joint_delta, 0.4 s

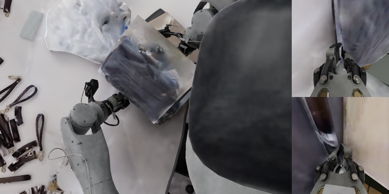R joints -108 18 51 -129 53 -6 -5, 213 -264 72, 36 50 -79, -46 -65 -61, 0. L joints 28 -81 -14 -62 -12 5 -67, 342 -100 77, -36 -59 -73, -37 -62 69, 0. Camera 217 62 944, 6 -21 -98, -96 -27 0

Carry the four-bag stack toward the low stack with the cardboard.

R500500501498503506498500 L499498500503502499502500
